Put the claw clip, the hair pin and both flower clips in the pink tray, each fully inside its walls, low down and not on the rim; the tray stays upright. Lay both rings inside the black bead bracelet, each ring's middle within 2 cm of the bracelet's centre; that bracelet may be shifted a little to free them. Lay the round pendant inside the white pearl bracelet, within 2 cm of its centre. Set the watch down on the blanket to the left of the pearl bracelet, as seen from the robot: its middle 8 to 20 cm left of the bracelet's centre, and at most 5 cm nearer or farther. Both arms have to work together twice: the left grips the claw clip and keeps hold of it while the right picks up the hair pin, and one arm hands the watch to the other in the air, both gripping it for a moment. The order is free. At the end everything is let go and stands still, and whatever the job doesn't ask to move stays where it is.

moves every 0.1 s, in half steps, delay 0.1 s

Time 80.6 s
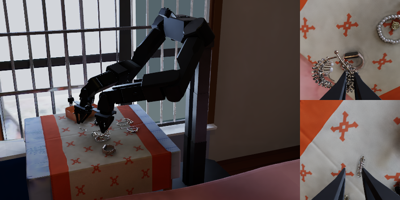C519 R402685674470595492539520590027e458623733 L443671617485599499535506593011e520599594

R525522496e503504499
R511516504504496500500
R509514504
R513514500
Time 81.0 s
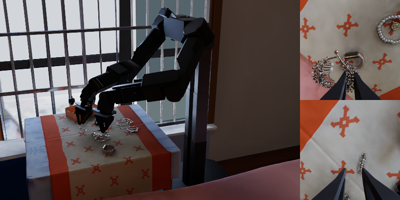C519 R404686673471595491539520590027e459623733 L443671617485599499535506593011e520599594

R510514502
R507510503
R504506501
hold
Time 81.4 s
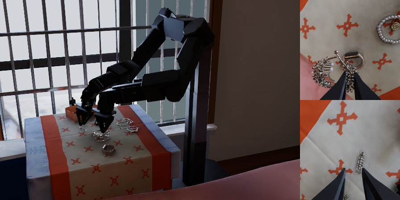C519 R405687674473596491539519590027e459623733 L443671617485599499535506593011e520599594

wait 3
R502508507
R501514515
R504520512
R498520510
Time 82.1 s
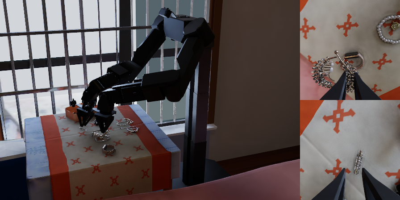C519 R407690674474596492539518590027e459624733 L443671617485599499535506593011e520599594

R496512505
R497506503
hold
hold
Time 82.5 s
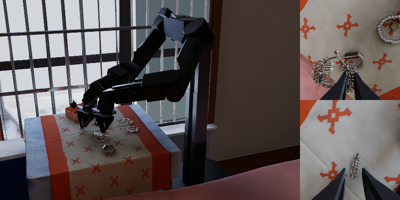C519 R406692675473596492538518591027e460625734 L443671617485599499535506593011e520599594

hold
hold
hold
R498504499
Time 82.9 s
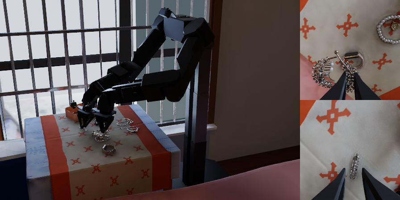C519 R406692676473596492538518591027e460625734 L443671617485599499535506593011e520599594

R498510499
R501514503
R502514501
R503508497500500500495e494494498
